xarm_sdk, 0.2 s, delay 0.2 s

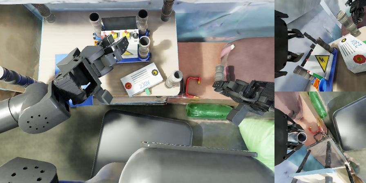R 323 -302 -40, 31 39 -87, 42 77 49, 37. L 415 128 204, 79 -51 -34, 26 78 -56, 59. Camera 168 55 730, 16 1 -99, 5 -100 0
right.set_servo_cartesian([323.3, -301.9, -39.7, 150.7, 4.3, 149.2])
right.set_gripper_position(297)
left.set_servo_cartesian([414.8, 127.6, 203.5, -121.1, 49.0, -147.1])
left.set_gripper_position(483)

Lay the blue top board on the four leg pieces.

right.set_servo_cartesian([338.3, -270.3, 58.6, 143.3, -7.6, 139.7])
right.set_gripper_position(204)
left.set_servo_cartesian([363.1, 155.8, 167.8, -111.3, 35.9, -130.9])
left.set_gripper_position(489)
